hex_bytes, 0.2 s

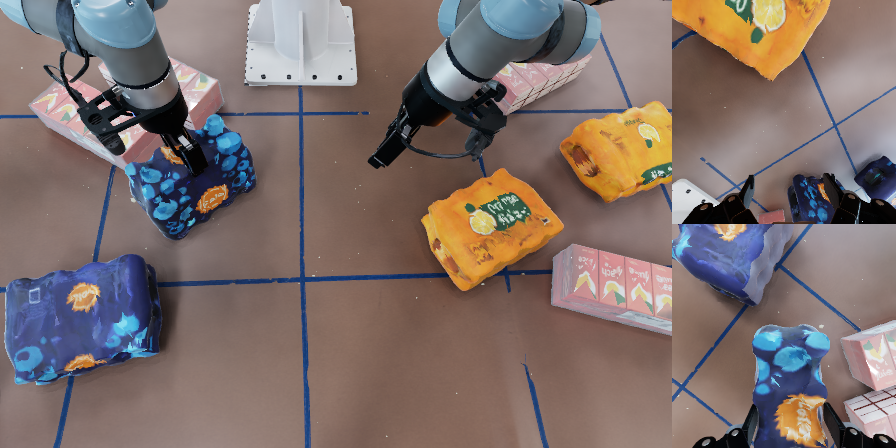R -234 643 422, 0 100 0, -66 0 75, 80. L 107 592 419, -37 93 0, -45 -18 -88, 88. Camera 791, 4 90 42, 100 -5 0

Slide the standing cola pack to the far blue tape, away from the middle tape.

8A083B8007FD7FF8E83DE800800800800800800011
